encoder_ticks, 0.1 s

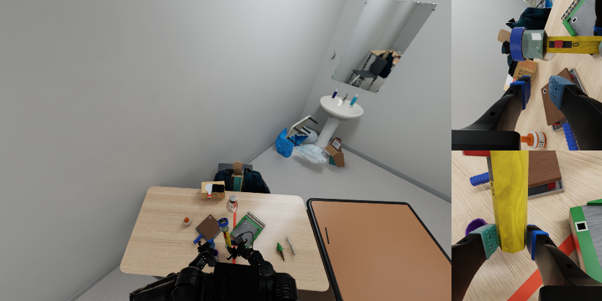R joints 3 22 -40 85 28 16 -6, 245 17 81, 44 71 -55, 69 -66 -30, 30. L joints 24 -61 37 114 31 31 5, 218 107 188, 87 -44 -24, -40 -32 -86, 21. Camera -75 47 1195, 70 1 -72, 4 -100 2
2080,2293,1598,3014,2364,2229,1984,30,2325,1356,2470,3346,2402,2396,2103,21

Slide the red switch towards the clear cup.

2092,2229,1621,3001,2388,2139,1920,0,2337,1364,2479,3340,2402,2387,2094,21
